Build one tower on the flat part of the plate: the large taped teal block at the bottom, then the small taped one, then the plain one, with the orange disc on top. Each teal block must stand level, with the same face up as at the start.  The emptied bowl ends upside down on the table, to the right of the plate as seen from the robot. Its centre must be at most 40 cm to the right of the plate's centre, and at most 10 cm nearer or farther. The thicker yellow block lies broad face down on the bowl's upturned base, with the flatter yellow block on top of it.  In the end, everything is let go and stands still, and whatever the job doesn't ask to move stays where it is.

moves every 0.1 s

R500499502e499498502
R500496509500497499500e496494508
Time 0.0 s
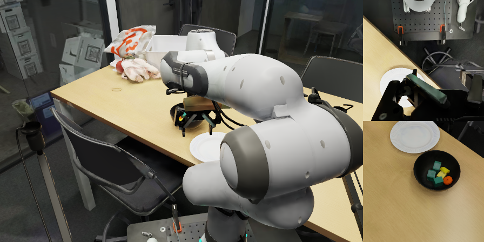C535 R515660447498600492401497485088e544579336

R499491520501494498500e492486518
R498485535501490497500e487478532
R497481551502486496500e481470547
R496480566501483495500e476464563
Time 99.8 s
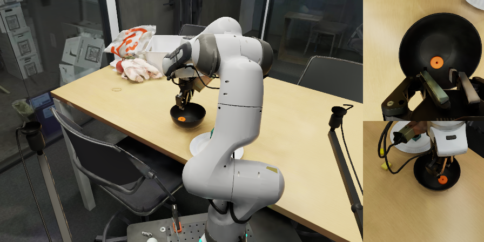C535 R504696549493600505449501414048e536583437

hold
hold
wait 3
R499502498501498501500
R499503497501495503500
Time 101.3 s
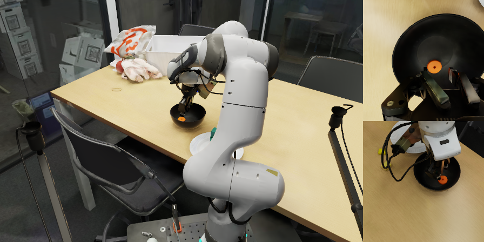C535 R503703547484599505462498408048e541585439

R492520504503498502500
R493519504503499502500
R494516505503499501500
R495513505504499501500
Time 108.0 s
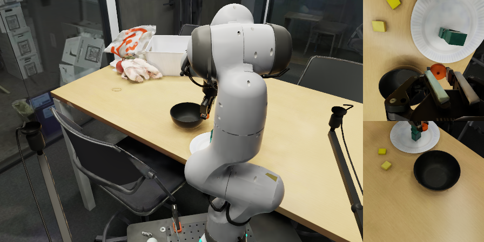C535 R527683511486599504460498408036e533565400

R523494464
R520494469501500499490
R517497474
R513499479
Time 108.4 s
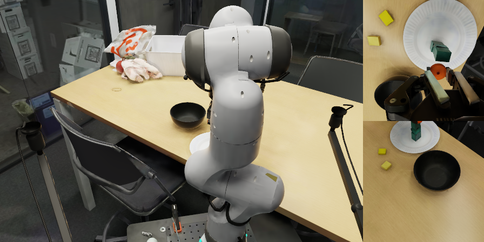C535 R533683502488599504460499409036e530564392

R510501483501500499490
R508502487
R507501491
R505499494
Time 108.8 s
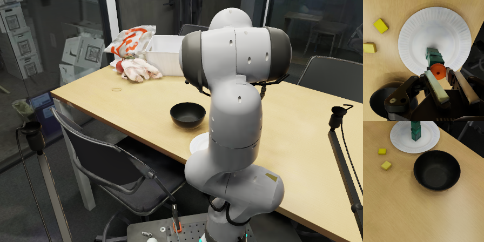C535 R535685497489599503459498409036e528563389

R503499498
R501501501
R500502503
R499503504
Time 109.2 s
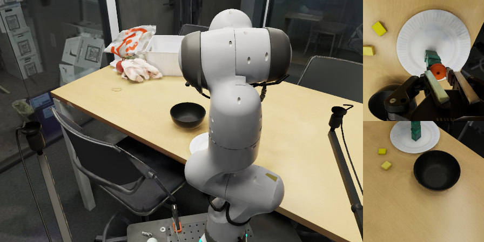C535 R536687495489599504459499409036e528563388

R499503505
R498501506
R498500506
R497499507
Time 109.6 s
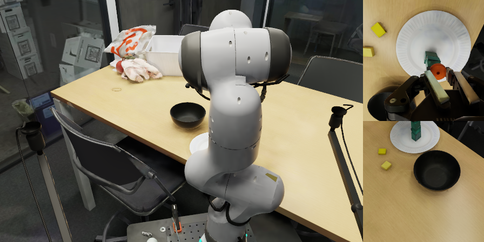C535 R537688495490599504459499409036e528563388

R497498507
R497498507
R497498507
R497498507
R498499506
R498499505
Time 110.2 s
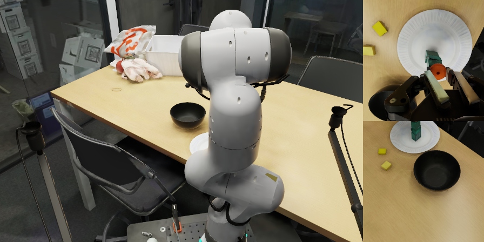C535 R536687496489599505459500409036e528563388

R498499504
R498500504
R498500502
hold
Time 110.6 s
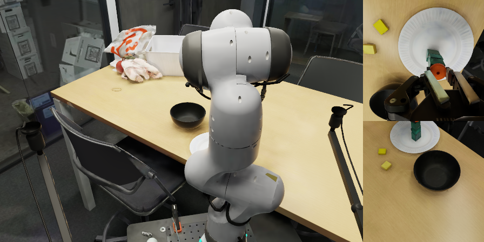C535 R536687497489599505460500409036e529563389

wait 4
R500500499
R500501499
R500502499
R500503499
R500503499
R500503499
R500502499500500500516
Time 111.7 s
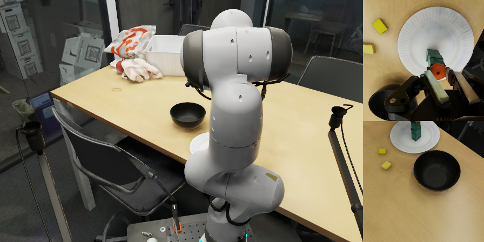C535 R536688497488599505460500408036e529563390

R501502500500500500516
R501502500500500500516
R501501500500500500516
R501501500501500500507
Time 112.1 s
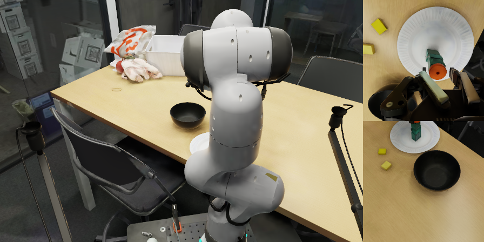C535 R536688497488599505460499409052e529563390

hold
hold
hold
hold
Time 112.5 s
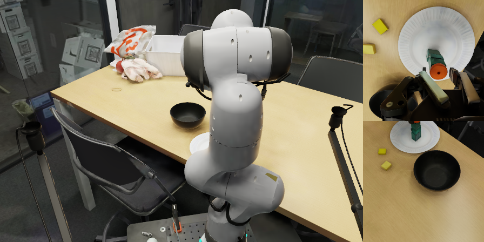C535 R536688497488599505460500409052e529563390

hold
R500501498
hold
hold
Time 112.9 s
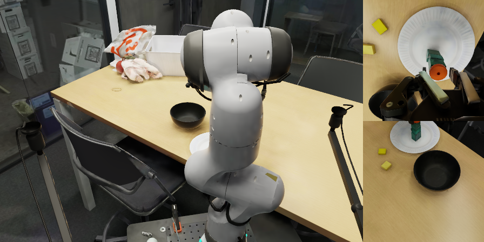C535 R536688497488599505460500409052e529563390

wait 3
R500491500
R500484500
R500475501499503500500
R499467502498506500500
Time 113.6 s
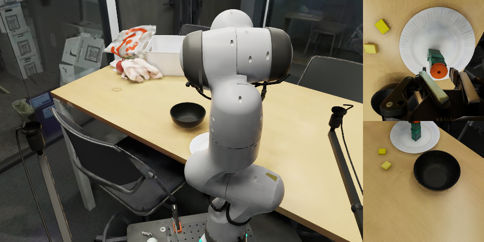C535 R536686497488599507459501409052e529563389

R497467513495513501500
R495470523494520502500
R495479534492524502500
R495489541490526502500
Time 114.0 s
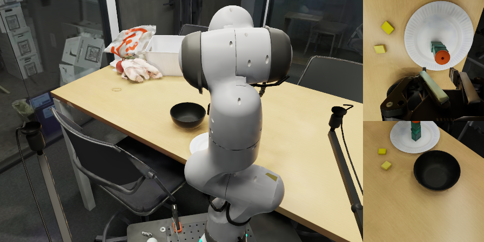C535 R535678503487599508444499417052e529563389

R496498546489527502495
R497503549488528502495
R499504551488528503494
R499503552488529503500
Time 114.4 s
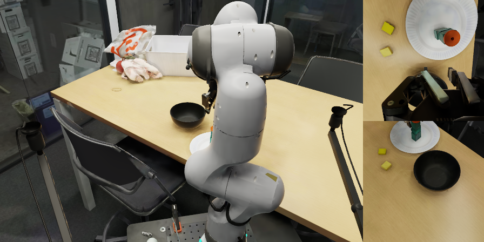C535 R533677516486599505424492435046e534565401

R500502553489529503500
R499501552489529502500
R499501552489528502500
R497501551489528502500
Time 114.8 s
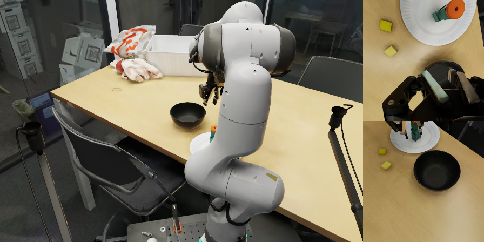C535 R532678530483599502410486459045e540569414

R497505551489529502495
R498510550489529502495
R502510536490521501500
R504518527492514500500
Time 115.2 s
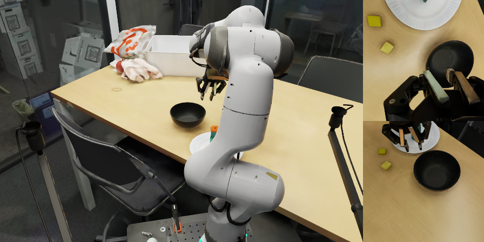C535 R530680542480598501404480482039e544576426

R506522519494508499500
R507523514495506498500
R507522512495505497500
R507519512496504497500
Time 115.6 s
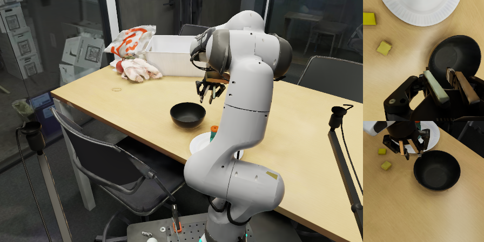C535 R529686545479598498403479486039e545580431

R507513511497504497500
R507511509498503498500
R508510507499503497500
R509510506499503497500
